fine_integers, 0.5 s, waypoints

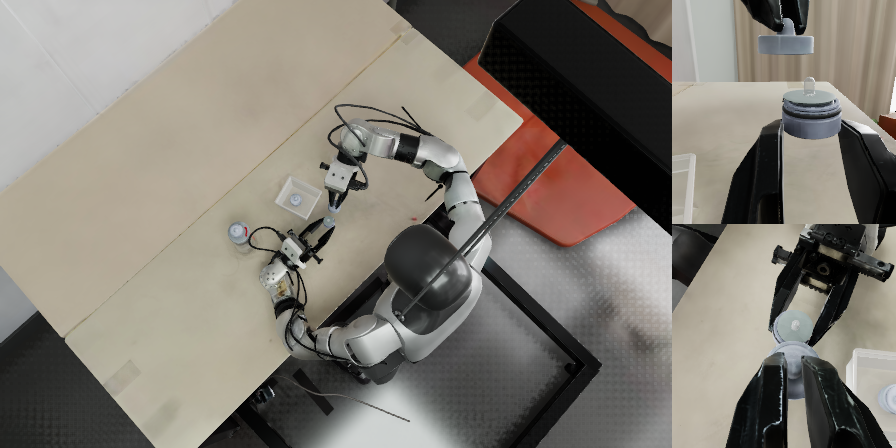R 282 -22 142, -32 64 -70, 90 44 -1, 8. L 268 16 88, 2 -98 20, -100 -2 2, 25. Camera -24 255 1392, 21 -19 -96, -67 -74 0
28250,-2162,14234,-12870,-20426,-5263,773,26844,1569,8754,10810,-10374,13044,2535

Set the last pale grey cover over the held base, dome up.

28098,-1299,14456,-12211,-20807,-4814,0,26859,1531,8790,10780,-10385,13039,0
